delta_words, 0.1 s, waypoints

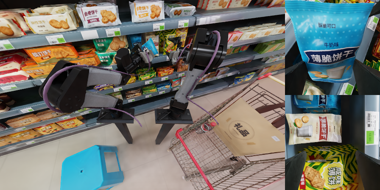R 174 311 667, -88 1 47, 1 -100 4, 87. L 12 297 563, 66 -18 73, 56 77 -31, 74. Camera 441, -1 79 61, 100 1 0

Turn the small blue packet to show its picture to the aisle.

R down 1 tipaway 0 open 1 L left 17 down 10 away 8 tipnear 10 ccw 13 tipright 13 close 6
